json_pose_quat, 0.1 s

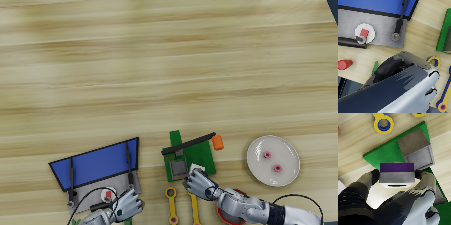R 249 -30 138, 50 0 -87, 33 93 19, 46, tips 15 67 138, 16 126 135, -1 78 86, -15 79 84, -29 84 78. L 191 173 135, 29 5 -96, 37 -93 6, 28, tips -6 79 133, -8 120 132, 4 82 83, 18 84 81, 32 88 73. Camera 71 45 1030, 43 0 -90, -5 -100 -2
{"right": {"position": [0.249, -0.030, 0.138], "rotation": [0.254, 0.187, 0.948, 0.048], "gripper": 0.046, "thumb": [0.015, 0.067, 0.138], "index": [0.016, 0.126, 0.135], "middle": [-0.001, 0.078, 0.086], "ring": [-0.015, 0.079, 0.084], "little": [-0.029, 0.084, 0.078]}, "left": {"position": [0.191, 0.173, 0.135], "rotation": [0.003, 0.970, 0.192, 0.147], "gripper": 0.028, "thumb": [-0.006, 0.079, 0.133], "index": [-0.008, 0.120, 0.132], "middle": [0.004, 0.082, 0.083], "ring": [0.018, 0.084, 0.081], "little": [0.032, 0.088, 0.073]}}

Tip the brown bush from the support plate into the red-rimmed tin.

{"right": {"position": [0.251, -0.047, 0.133], "rotation": [0.182, 0.267, 0.945, 0.056], "gripper": 0.000, "thumb": [0.015, 0.066, 0.138]}, "left": {"rotation": [0.003, 0.970, 0.193, 0.147], "gripper": 0.032}}
